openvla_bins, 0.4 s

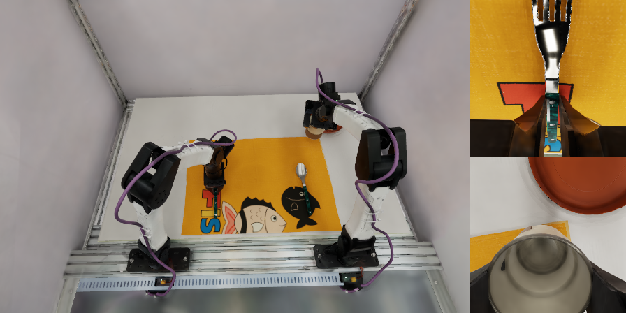R 330 -126 1048, 11 -7 99, 99 12 -10, 73. L -73 130 991, 0 47 88, 100 -4 2, 12. Camera 916, -1 -55 -83

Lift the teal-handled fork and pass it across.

152 96 143 128 125 125 190 131 109 105 128 128 128 0
